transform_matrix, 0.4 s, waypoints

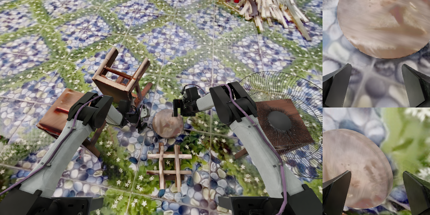R 466 -117 41, 36 37 -86, 16 -93 -33, 87. L 418 74 32, 15 -87 -48, -98 -19 3, 86. Camera 67 1 875, 47 0 -88, 0 -100 0
right matrix: 0.921 0.159 0.355 0.466 0.019 -0.930 0.367 -0.117 0.389 -0.331 -0.860 0.041; gripper: 0.087
left matrix: 0.112 -0.982 0.154 0.418 -0.463 -0.188 -0.866 0.074 0.879 0.026 -0.476 0.032; gripper: 0.086

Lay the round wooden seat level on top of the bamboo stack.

right matrix: 0.923 0.159 0.349 0.464 0.022 -0.930 0.366 -0.117 0.383 -0.331 -0.862 0.049
left matrix: 0.102 -0.983 0.150 0.416 -0.457 -0.180 -0.871 0.072 0.884 0.020 -0.468 0.040; gripper: 0.087
